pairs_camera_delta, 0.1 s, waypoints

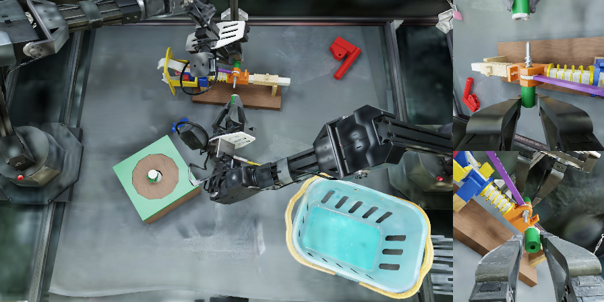R 17 -113 845, 11 -94 33, 62 -19 -76, 16. L 24 -219 881, 47 38 79, -87 4 50, 16. Camera 862, -2 -32 -95

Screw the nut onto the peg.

R: position x=-6 y=-6 z=-4 rotation rx=+0.8 ry=-1.6 rz=+0.3 grip=-16 | L: position x=+0 y=+0 z=+0 rotation rx=-0.6 ry=-0.2 rz=-0.4 grip=-16
